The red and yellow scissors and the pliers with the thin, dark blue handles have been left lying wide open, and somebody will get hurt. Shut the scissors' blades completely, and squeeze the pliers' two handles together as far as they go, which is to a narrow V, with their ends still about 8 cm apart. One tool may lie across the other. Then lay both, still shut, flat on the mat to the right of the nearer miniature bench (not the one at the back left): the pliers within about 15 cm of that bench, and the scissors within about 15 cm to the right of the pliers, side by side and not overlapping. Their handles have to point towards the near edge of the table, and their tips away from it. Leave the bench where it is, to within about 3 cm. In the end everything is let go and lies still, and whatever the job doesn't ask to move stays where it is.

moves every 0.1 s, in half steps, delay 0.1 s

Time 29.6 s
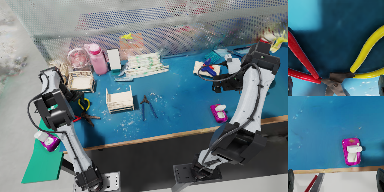C556 R582649359495591541599501511096 L401706368521596483555503584098

L494516498
L494516498
L494516498
L494516498
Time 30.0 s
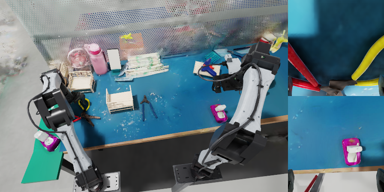C556 R582649359495591541599501511096 L401709368521596484555502584098

L494518498
L494520496
L494522496
L494522496
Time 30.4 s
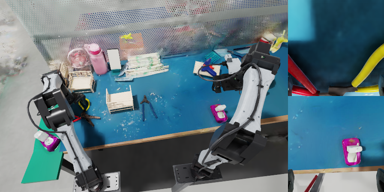C556 R582649359495591541599501511096 L401711368520597485555502584098

L494524496
L496526494
L497530492
L497534492
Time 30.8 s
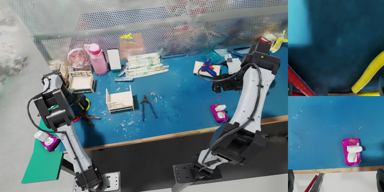C556 R582649359495591541599501511096 L401712368521597486554501584098

L500500500500500500500
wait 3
L500498500
L500496500
hold
hold
L500498498498500500460
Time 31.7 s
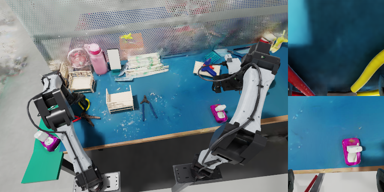C556 R582649359495591541599501511096 L401712368521597486554500584098

L500498496498500500460
L500500498500500500460
L502500496500500498460
L502500498500500498460
